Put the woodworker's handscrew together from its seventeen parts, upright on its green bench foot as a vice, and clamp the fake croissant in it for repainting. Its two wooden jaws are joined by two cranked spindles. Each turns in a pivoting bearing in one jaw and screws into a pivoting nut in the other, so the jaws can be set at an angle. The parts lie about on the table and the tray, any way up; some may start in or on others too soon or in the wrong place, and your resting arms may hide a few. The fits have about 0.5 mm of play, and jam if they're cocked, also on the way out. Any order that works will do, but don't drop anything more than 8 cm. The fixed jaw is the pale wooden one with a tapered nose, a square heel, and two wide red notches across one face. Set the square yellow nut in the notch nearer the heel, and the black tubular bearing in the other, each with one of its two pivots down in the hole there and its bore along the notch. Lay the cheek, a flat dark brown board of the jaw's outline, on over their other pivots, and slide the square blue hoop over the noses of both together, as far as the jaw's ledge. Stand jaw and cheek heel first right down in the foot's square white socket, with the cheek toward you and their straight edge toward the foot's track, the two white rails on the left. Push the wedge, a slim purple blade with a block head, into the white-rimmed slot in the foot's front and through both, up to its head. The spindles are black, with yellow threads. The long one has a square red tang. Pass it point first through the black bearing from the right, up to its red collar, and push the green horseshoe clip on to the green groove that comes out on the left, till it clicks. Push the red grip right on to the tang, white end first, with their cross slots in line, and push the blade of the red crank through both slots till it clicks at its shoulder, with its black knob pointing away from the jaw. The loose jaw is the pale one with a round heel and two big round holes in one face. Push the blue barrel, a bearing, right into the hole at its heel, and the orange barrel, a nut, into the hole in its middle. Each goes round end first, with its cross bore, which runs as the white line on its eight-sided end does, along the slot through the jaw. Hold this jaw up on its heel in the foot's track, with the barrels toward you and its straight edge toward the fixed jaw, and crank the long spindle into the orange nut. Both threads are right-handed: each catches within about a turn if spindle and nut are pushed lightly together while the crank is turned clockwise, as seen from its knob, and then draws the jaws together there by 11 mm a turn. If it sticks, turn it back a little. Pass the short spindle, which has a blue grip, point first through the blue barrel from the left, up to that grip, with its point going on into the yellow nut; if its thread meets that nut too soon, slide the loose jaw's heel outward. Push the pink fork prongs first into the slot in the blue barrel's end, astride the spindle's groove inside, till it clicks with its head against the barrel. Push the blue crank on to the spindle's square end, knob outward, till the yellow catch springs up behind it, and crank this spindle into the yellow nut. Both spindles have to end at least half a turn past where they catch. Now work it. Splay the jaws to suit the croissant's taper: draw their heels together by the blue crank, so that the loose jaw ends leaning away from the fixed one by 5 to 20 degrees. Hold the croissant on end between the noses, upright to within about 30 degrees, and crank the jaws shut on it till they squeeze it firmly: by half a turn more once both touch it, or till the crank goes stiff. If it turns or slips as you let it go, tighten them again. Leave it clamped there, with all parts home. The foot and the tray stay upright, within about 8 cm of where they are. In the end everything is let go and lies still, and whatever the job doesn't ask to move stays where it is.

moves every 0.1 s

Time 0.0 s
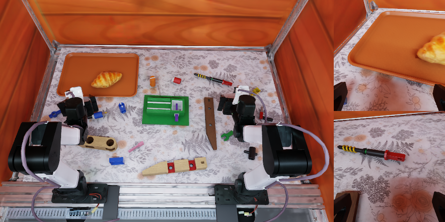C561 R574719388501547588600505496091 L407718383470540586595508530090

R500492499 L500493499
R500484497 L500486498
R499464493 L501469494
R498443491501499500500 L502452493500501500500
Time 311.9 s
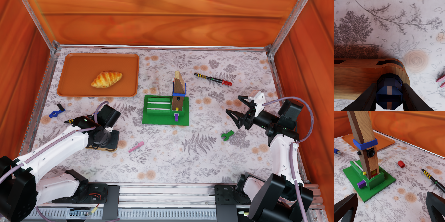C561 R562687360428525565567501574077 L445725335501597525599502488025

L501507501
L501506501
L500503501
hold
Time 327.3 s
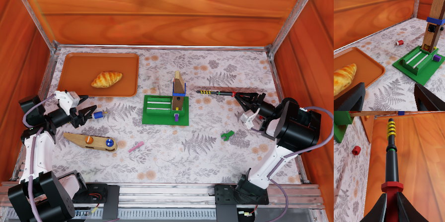C561 R571700378415501553503400505013 L434686360571523567568502427051

R490498493504502498490
R490500495504502499490
R489500497503502499490
R489501499502502499490
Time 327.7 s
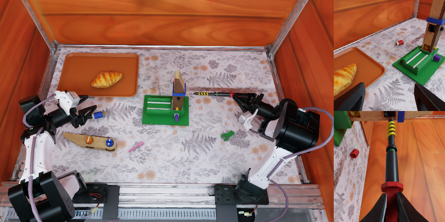C561 R569699377414500551501400501013 L434686360571523567568502427051

R492503499500503500490
R496502500500504501490
R498503500499505501490
R499504501499505501490
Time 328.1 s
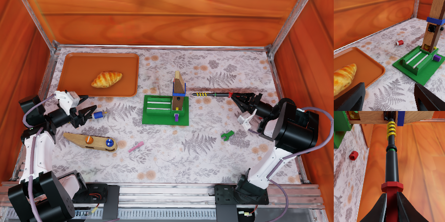C561 R567699377414500550500400500013 L434686360571523567568502427051

R499504501498505502490
R499504501498505501490
R499503501499504501490
hold
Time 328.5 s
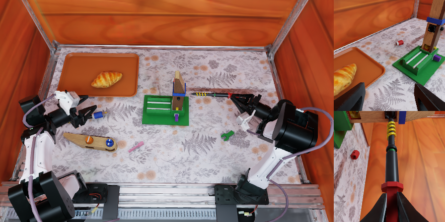C561 R567700377415500553501400502013 L434686360571523567568502427051

hold
hold
hold
hold
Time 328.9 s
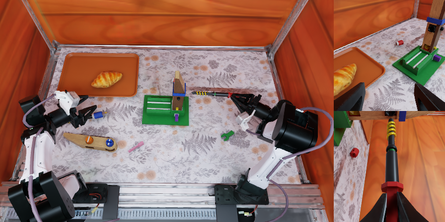C561 R567700377416500555501400501013 L434686360571523567568502427051

hold
hold
hold
R496502499
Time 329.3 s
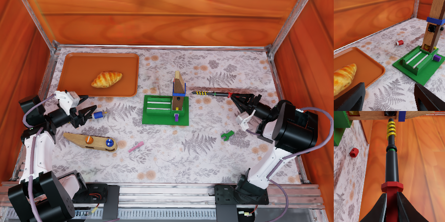C561 R567700377416500554501400501013 L434686360571523567568502427051

R494503499
R493503499
R494503501500501501490
R494503501
